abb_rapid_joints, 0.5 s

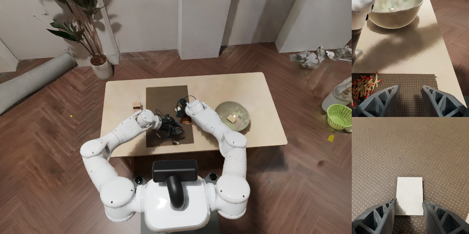R joints -29 -71 12 -51 63 39 4, 623 -45 16, 47 33 -82, 58 -82 0, 32. L joints 28 -53 -5 -80 -45 13 -42, 449 -33 97, 4 -78 -62, -100 -5 0, 26. Camera -118 -1 1262, 49 -1 -87, -3 -100 -1
T_ROB_R: MoveAbsJ [-29.1,-70.9,12.4,-50.9,63.4,38.8,3.7], vmax, fine, tool0;
T_ROB_R: g_MoveTo 32.1;
T_ROB_L: MoveAbsJ [27.8,-53.2,-4.6,-79.6,-44.5,12.7,-41.5], vmax, fine, tool0;
T_ROB_L: g_MoveTo 26.0;

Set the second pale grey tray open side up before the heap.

T_ROB_R: MoveAbsJ [-28.1,-68.7,13.9,-55.7,64.6,42.2,1.6], vmax, fine, tool0;
T_ROB_R: g_MoveTo 29.9;
T_ROB_L: g_MoveTo 24.7;
